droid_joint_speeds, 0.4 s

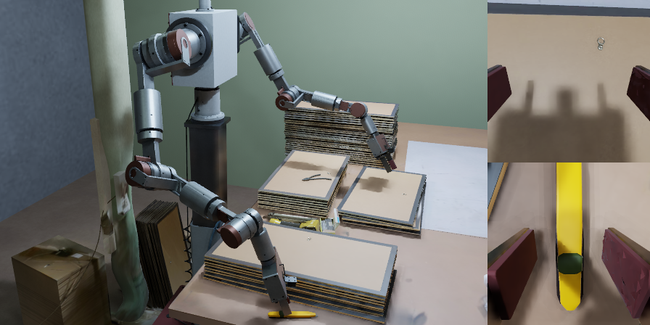R joints 107 -61 -79 -54 38 65 -45, 461 -611 37, 33 9 -94, 27 -96 0, 43. L joints -120 -87 104 -52 -24 47 9, 734 382 137, 53 -27 -80, -24 -96 16, 83. Torso joints 420. Base. Camera 683 -1809 925, -26 90 -34, 96 28 0

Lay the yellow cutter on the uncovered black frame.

[0.05, -0.03, -0.02, 0.18, 0.00, -0.12, -0.08, 0.57, 0.00, 0.00, 0.00, 0.00, 0.00, 0.00, 0.00, 0.00, 0.000, 0.000, 0.000, 0.000]
